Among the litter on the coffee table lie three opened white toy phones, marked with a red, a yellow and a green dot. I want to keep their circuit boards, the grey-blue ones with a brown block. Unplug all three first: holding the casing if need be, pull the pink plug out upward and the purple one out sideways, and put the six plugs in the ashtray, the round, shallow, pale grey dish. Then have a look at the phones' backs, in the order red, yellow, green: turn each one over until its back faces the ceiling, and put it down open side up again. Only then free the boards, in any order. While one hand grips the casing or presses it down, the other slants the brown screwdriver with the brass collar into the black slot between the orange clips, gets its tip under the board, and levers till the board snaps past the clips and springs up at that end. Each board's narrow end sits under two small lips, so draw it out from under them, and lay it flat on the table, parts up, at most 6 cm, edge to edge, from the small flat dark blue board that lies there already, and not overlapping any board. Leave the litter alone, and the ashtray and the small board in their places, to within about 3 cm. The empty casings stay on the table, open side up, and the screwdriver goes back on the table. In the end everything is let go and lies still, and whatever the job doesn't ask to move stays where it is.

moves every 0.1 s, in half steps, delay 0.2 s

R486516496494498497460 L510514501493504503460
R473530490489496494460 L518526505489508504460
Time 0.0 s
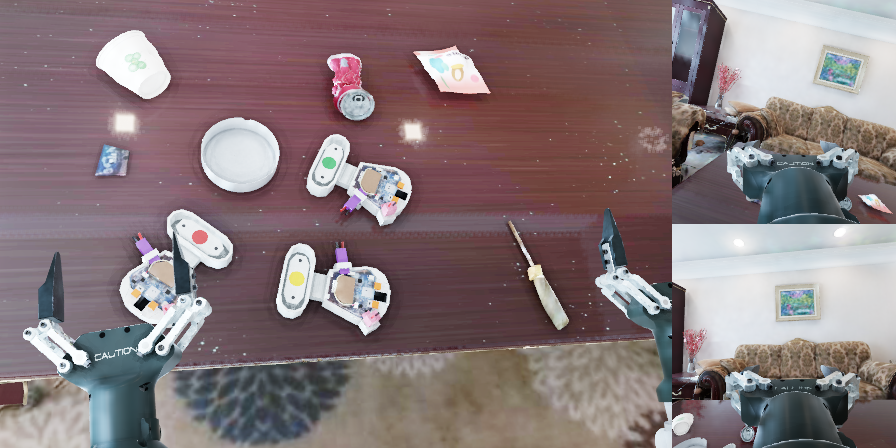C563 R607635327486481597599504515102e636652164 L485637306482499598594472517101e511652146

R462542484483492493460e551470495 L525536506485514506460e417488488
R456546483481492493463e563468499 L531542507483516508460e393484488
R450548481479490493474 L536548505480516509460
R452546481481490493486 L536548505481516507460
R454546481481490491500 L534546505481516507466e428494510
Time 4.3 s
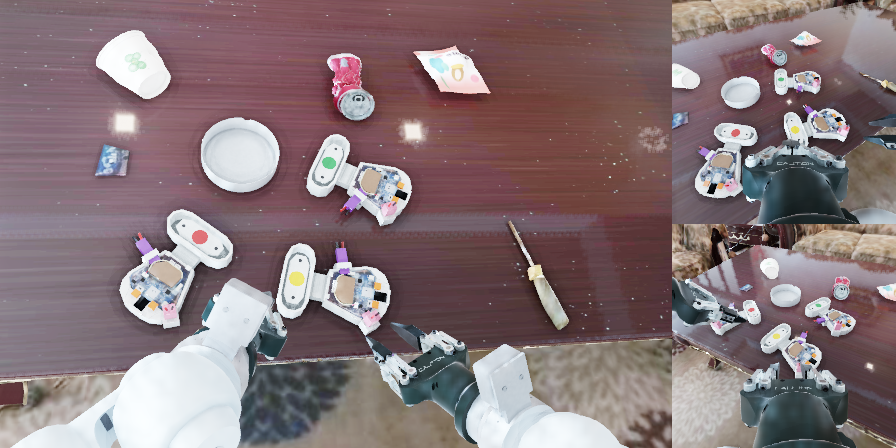C563 R552699304464569563586499551036e668653232 L523695314527574561592498461000e432636211

R509534522e524464546 L546534533e528532559
R514536526500496498500 L549536536e524524568
R509538524 L548538533
R508538525 L549542527
R503538523500498498500e502488531 L545544527
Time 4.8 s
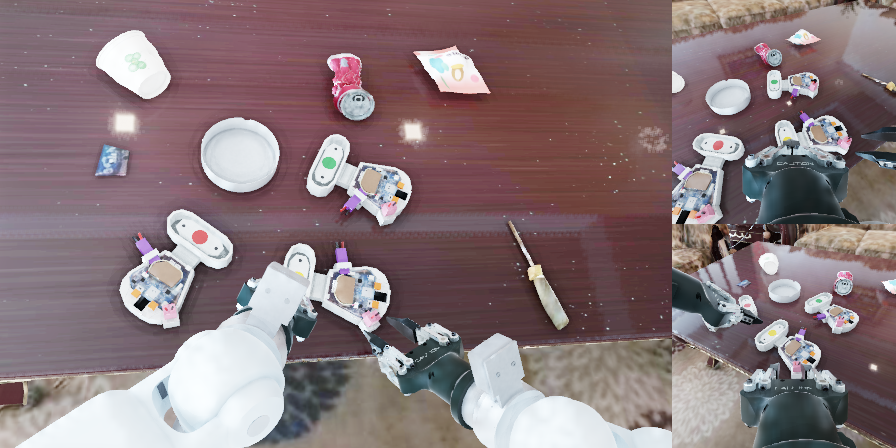C563 R554707310462569562585500553036e671649239 L535704323527574561592498461000e439645222

R497532518e501486535 L530548515e516504545
R500524516 L516548502e500488540
R497518510500498500500 L499540494
R495514507 L496532487
R497508506e501490518 L499514494
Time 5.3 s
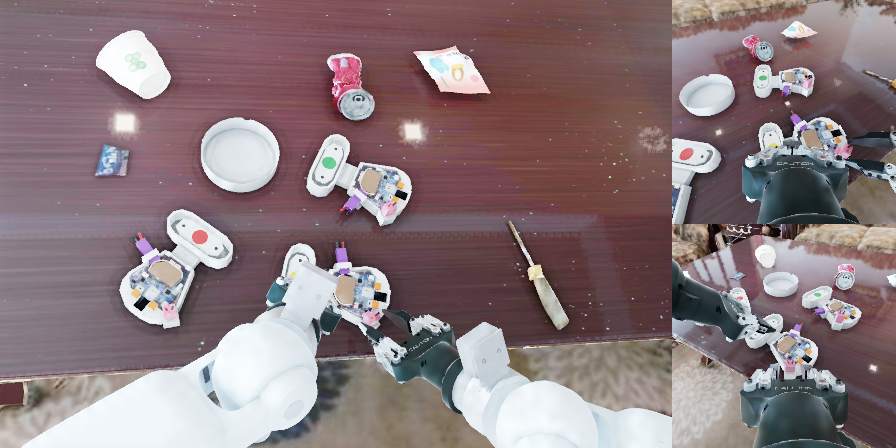C563 R554714314462569561584499554036e671647243 L541714326527574561592498461000e443648231

R498504502e503488521 L499510494e491480521
R502500502500498500464 L499504496e491480523
R500500500500500500464 L498504498
R500500500500500500475 L501504496
R500500500500500500486 L501504496
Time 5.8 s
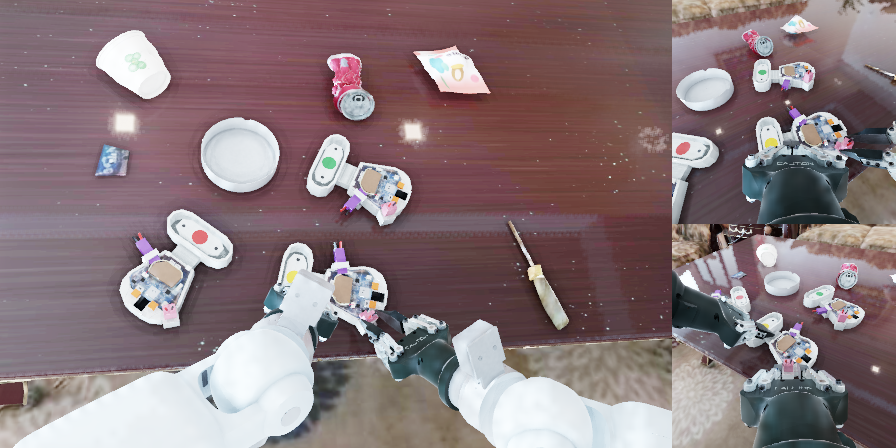C563 R553715314461569561584499554015e671646246 L541715326528574561592498461000e442646232

R500500500500500500486 L501504496
R500500500500500500486 L500504498
R500490500 L500504498
R500478500
R500470500
R499468504 Le493482521
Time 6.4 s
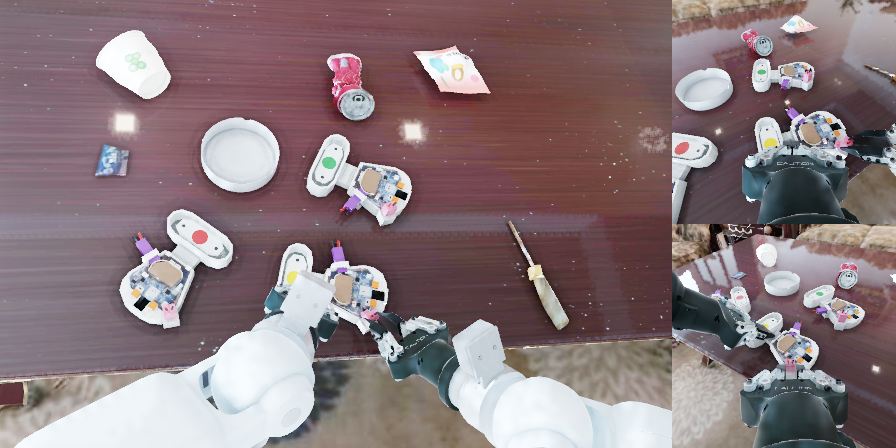C563 R553714314461569561584500554015e671645246 L542716325528574561592498461000e442645233

R499472504e507480521 Le492478525
R498480502e507480523 L496502497
R498482502
R496484497
R496482499 Le495482521
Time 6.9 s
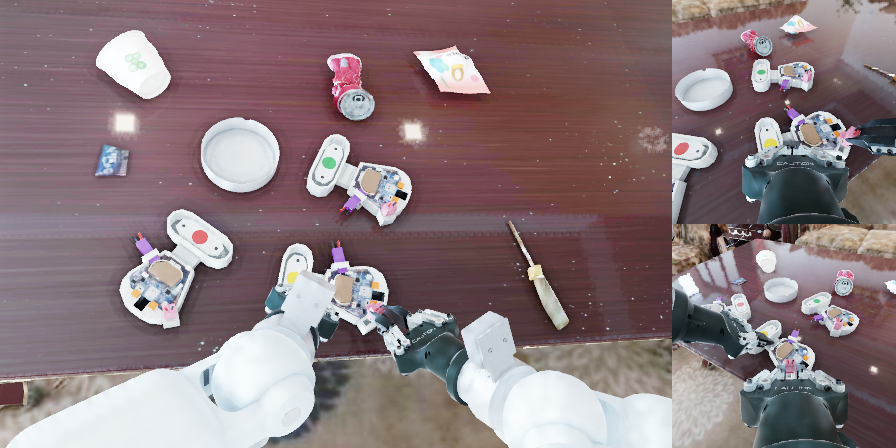C563 R554709315462569561584499554015e673642249 L542716325528574561592498461000e441643235

R498480500e504484517 Le495480523
R498482502e505482521
R498488502
R496494499
R498498498
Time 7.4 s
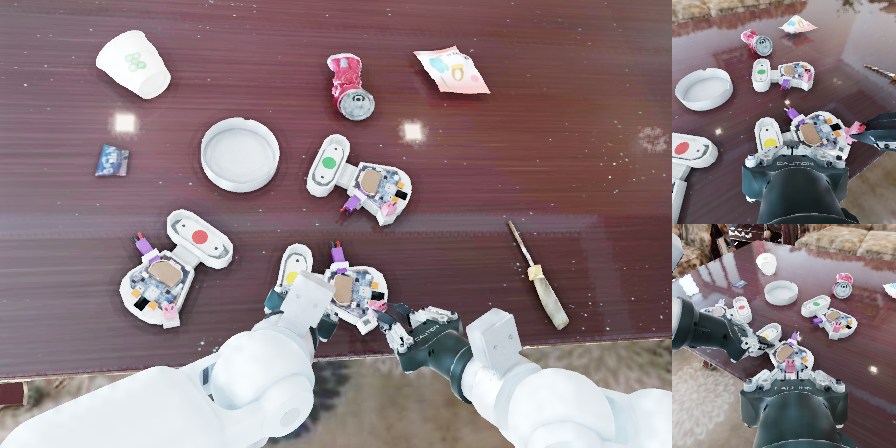C563 R554706315462569561584499554016e673640251 L542716325528574561592498461000e441641237

R498496498
R498496500
R496496499
hold
hold
